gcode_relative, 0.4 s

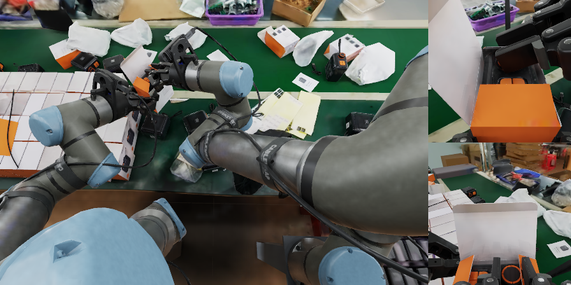R 525 210 258, 46 80 -38, 86 -51 -3, 25. L 486 234 196, 71 -41 -56, -51 -86 -2, 62. Camera 76 8 752, 40 2 -92, 2 -100 -2

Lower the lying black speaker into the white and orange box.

T1 G91 G1 X0.0 Y0.6 Z-3.9 A0.0 B0.0 C0.0 S0.0
T2 G91 G1 X0.0 Y0.0 Z0.0 A0.0 B0.0 C0.0 S22.5
